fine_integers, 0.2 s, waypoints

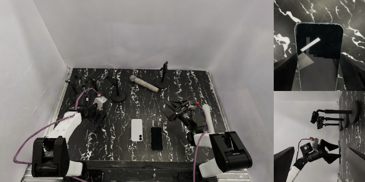R 347 -141 177, 80 60 0, -1 1 -100, 90. L 315 262 70, 42 -38 -82, -63 -78 4, 71. Camera -82 36 943, 57 -1 -82, 1 -100 2
34671,-14093,17657,-14405,7319,-7175,9035,31512,26223,7003,26411,-9101,8017,7126

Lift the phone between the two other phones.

34671,-14091,17639,-14412,7325,-7166,9038,32927,21939,11723,24593,-6436,8866,3027
